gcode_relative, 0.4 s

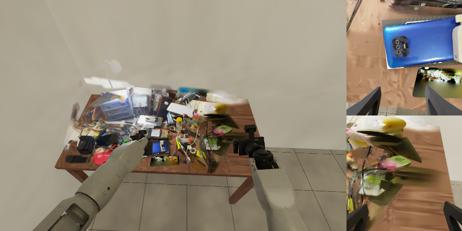R 606 -282 253, 80 -6 -60, 3 -99 14, 89. L 630 227 89, 29 1 -96, 7 -100 1, 54. Base. Camera 158 57 973, 64 1 -77, 1 -100 0

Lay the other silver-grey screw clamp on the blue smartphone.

T2 G91 G1 X-34.8 Y51.3 Z-10.9 A0.2 B1.1 C-5.1 S54.8
